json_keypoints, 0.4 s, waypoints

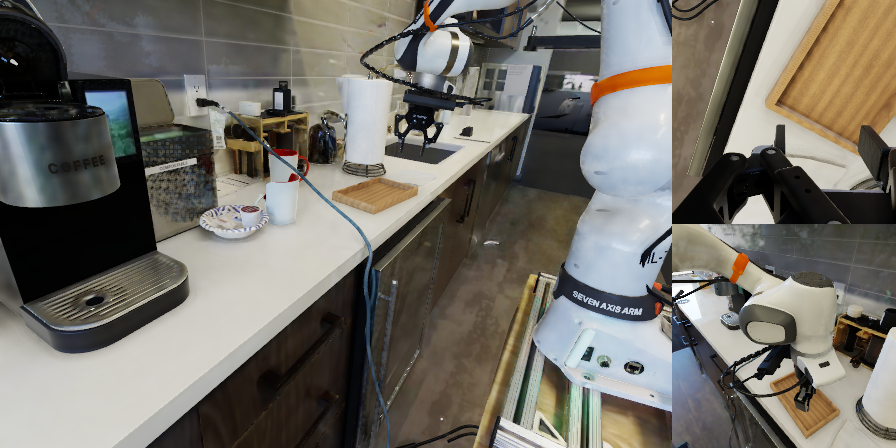R 486 -398 142, 10 1 -99, 91 39 10, 58. Camera 86 638 375, 48 -77 -41, -83 -55 6
{"arm": {"points": [474.2, -398.4, 260.9, 450.8, -412.9, 137.9, 521.7, -382.4, 145.2]}}

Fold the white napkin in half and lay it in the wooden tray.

{"arm": {"points": [494.1, -559.8, 212.0, 458.2, -559.2, 92.0, 529.8, -561.0, 91.9]}}
